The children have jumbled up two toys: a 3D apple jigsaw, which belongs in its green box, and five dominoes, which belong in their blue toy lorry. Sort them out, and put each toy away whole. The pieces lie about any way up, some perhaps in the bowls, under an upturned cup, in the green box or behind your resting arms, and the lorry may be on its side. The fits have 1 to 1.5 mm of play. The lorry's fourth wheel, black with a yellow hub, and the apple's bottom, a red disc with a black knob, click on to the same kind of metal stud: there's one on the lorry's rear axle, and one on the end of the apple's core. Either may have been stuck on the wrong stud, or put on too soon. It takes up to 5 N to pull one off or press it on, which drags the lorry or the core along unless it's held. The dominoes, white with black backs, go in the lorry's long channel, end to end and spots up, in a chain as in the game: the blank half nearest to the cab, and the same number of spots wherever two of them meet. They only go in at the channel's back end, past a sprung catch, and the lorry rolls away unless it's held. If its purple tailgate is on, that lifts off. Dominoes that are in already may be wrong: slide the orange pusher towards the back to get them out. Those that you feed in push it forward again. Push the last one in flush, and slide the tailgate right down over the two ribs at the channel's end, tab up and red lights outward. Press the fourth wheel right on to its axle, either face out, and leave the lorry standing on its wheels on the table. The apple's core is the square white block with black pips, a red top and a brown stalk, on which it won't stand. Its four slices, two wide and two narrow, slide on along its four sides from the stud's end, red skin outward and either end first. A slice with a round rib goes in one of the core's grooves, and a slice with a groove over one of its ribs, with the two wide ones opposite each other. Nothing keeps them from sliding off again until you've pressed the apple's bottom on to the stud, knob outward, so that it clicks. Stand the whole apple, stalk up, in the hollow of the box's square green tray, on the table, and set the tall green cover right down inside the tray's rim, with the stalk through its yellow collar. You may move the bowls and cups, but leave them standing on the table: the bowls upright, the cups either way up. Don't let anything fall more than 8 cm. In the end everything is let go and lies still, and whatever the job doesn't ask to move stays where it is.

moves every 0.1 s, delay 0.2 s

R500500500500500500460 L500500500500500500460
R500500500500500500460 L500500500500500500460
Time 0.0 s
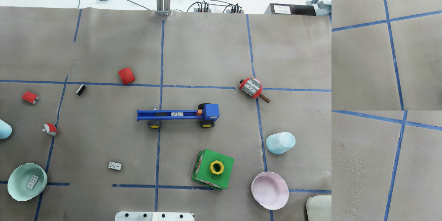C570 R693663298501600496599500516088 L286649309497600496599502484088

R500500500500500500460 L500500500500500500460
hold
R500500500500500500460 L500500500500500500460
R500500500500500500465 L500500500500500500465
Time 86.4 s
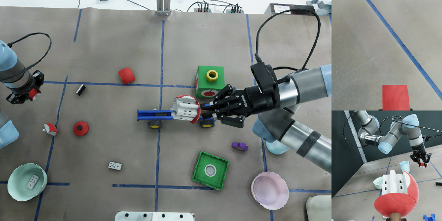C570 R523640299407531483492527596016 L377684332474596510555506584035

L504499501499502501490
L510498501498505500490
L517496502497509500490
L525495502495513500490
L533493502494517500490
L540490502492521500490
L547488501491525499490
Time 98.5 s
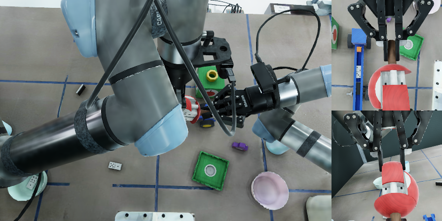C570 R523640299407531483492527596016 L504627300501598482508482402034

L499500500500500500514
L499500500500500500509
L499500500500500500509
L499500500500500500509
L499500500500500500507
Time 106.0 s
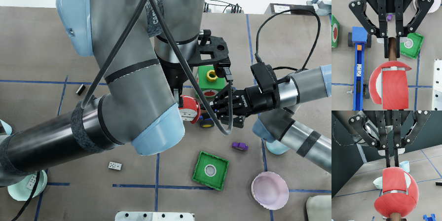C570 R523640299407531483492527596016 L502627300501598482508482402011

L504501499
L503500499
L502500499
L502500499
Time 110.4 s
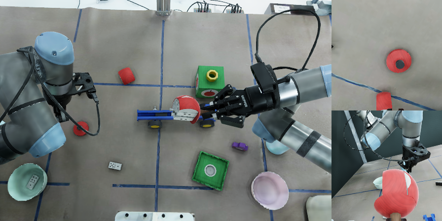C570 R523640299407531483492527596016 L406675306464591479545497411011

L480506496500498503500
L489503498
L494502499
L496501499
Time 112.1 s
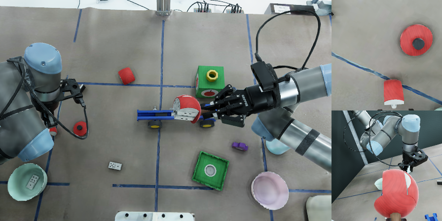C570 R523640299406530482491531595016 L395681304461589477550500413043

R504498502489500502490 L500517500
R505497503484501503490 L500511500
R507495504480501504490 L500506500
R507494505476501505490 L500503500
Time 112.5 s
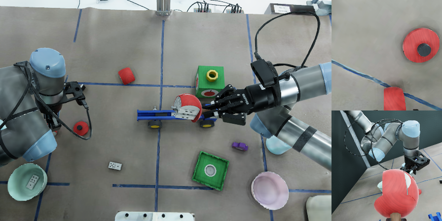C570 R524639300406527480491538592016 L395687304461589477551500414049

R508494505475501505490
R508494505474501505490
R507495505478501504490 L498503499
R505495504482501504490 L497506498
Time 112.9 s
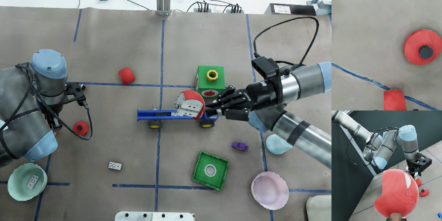C570 R526638300405519476490554584016 L395688304461589477552500414049

R504496503487501503490 L496508497
R503497503490501502490 L496509497
R502498502492501502490 L496509497
R502498502493500501490 L496509498
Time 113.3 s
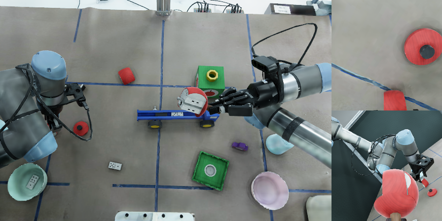C570 R527637301404512475488566574016 L394689304461589476552500414049

R502498502494500501490 L496509498
R501499501495500501490 L497508498
R501499501496500501490 L497506499
R502498502493501502490 L498505499
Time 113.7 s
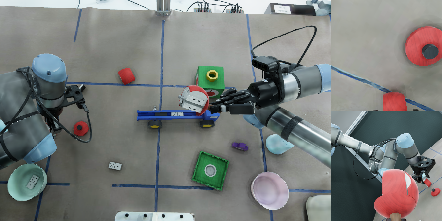C570 R528637302404509474488571570016 L394692303461589476552500414049

R503498503491501502490 L498504499
R503497503489501502490 L498503499
R503497502488500502490 L499502499
R502497502488500502490
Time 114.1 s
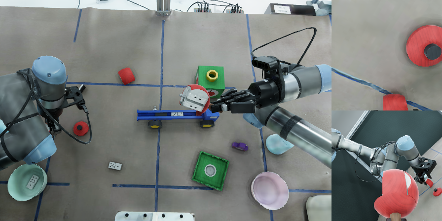C570 R528636302404506474487574566016 L393693303461589476552500414049

R502498502489500502490
R502498502489500502490
R502498501490501502490
R502498501490501502490
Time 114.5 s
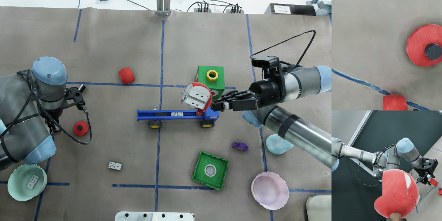C570 R529635303403502474486580559016 L393694303461589476552500414049

R502498501492501502490
R502498501492500502490
R502499501492500502490
R502499501491500502490
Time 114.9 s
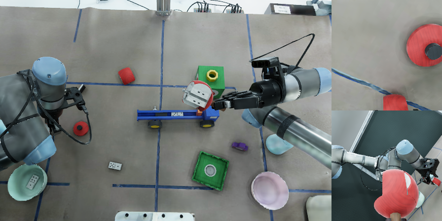C570 R530635303403498475485584552016 L393694303461589477552500414049

R502498501490500502490
R502498501490500502490
R501498501492500502490
R500499501494500501490 L500500500500499500460
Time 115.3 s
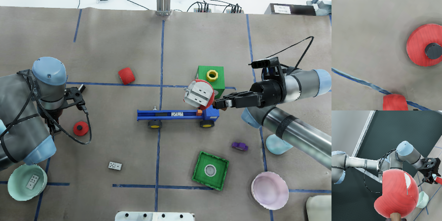C570 R531634304403494475483587546016 L393694303461589477552500414049

R500500500496500501490 L500500500500499500460
L500500500500499500460
hold
L499500501500500500464
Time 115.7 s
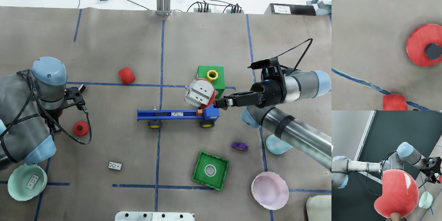C570 R531634304403492475482589541016 L393693302461589476552500415043

L499500501500500500466
L499500501500500500466
L499501501500500500466
hold
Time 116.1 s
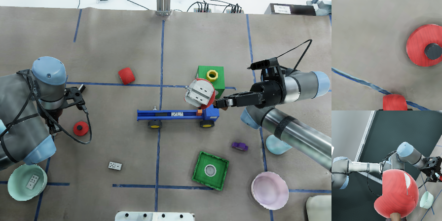C570 R531634304403491476482590540016 L393693303461589476552500415034

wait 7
L501485500
L503470500500501500490
L512460501501505497490
L522455502502508494490
L534455504502513490490
L543456505503516487490
L536467504503514489490
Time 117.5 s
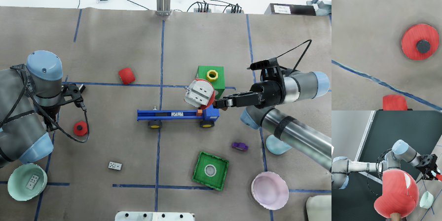C570 R531634304403491476482590540016 L395686303462590478550499413034

L527477502502510492490
L516487501501506495490
L509493500501503497490
L505496500
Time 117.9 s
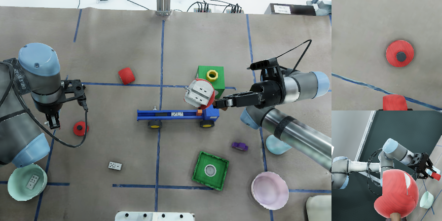C570 R531634304403491475482590540016 L403678304468593483540497408034

L503498500
L502499500
hold
hold
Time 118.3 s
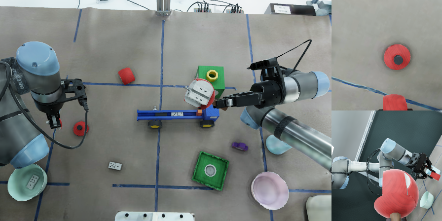C570 R531634304403491476482590540016 L405676304470594484538497407034

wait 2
L500501500
L504502503500502499490
L511503507501506496490
L519505512502510493490
L529506517503515490490
L538507522504519487490
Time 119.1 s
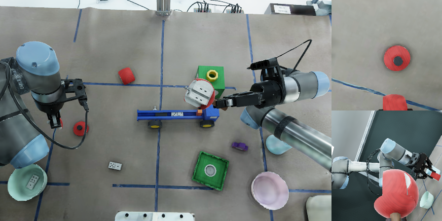C570 R531634304403491476482590540016 L406677304471594485536496407034

L547507526505523484490
L555506529507527482490
L562504532509531480490
L569501533511534478490
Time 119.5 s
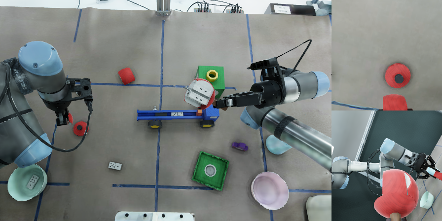C570 R531634304403491476482590540016 L414678309479597491522496403034

L575497533513537476490
L580493533515539475490
L583487531517541475490
L585482528519543474490
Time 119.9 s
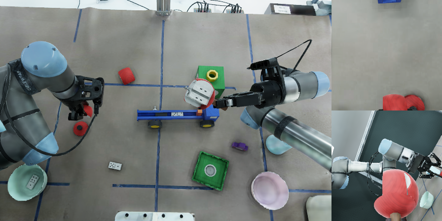C570 R531634304403491476482590540016 L430679316496600502495502400034

L587475525522544474490
L587469521524545474490
L585463516527545474490
L582457511529544474490
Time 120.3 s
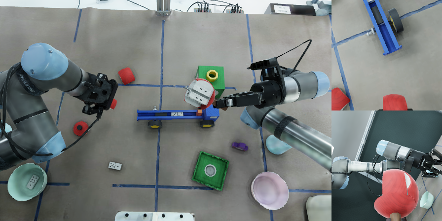C570 R531634304403491476482590540016 L450675323521597514463521409034

L577452506531543474490
L572448501532542474490
L566445496534540475490
L559442492535538475490
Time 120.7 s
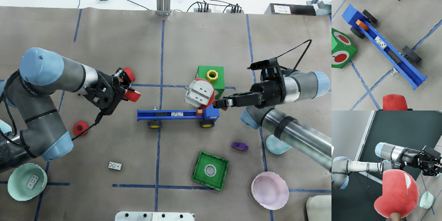C570 R531634304403491476482590540016 L470666326549585521442550436034

L552441487536535475490
L545440484536532476490
L537441481536530476490
L530443479535527477490
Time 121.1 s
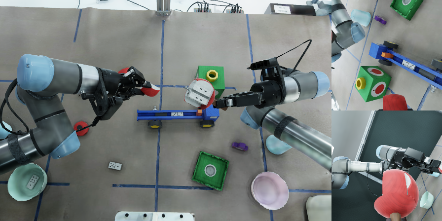C570 R531634304403491476482590540016 L485653324573565522440576473034

L523446478533524478490
L517449477531521480490
L512454478529518481490
L508459479526515483490
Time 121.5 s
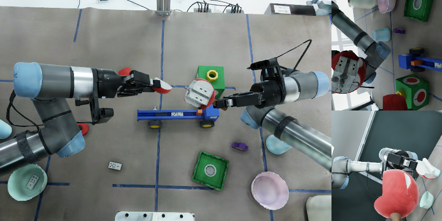C570 R531634304403491476482590540016 L492639319588543519455589509034

L505464481523512484490
L503470483519510487490
L502476487515508489490
L501483490511505492490
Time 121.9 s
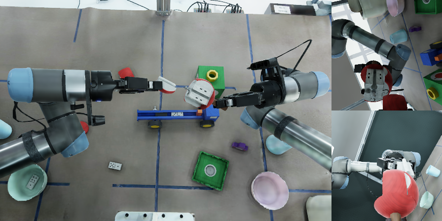C570 R531634304403491476482590540016 L494629314596525514472590534034

L501489494507503495490
L501493497505502497490
L501496498503501499490
L501498499
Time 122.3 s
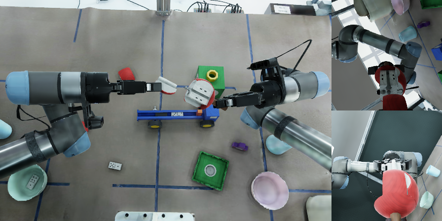C570 R531634304403491476482590540016 L494624311598517511480588544034

hold
hold
hold
hold
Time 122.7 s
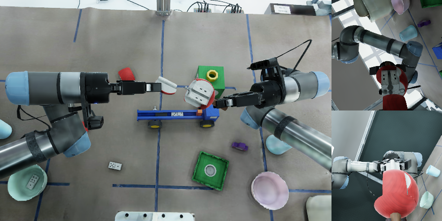C570 R531634304403491476482590540016 L494624311598516510481587546034

L501500498498500499490
L502501495497500499490
L504503495497500499490
L506503495
L507504495
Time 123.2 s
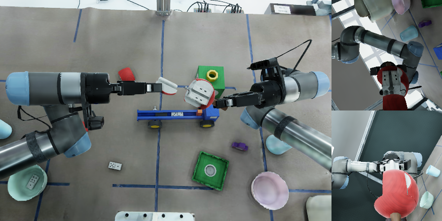C570 R531634304403491476482590540016 L495624310598515510482587545034

L506504497
L506504498
L506504498
L506504499
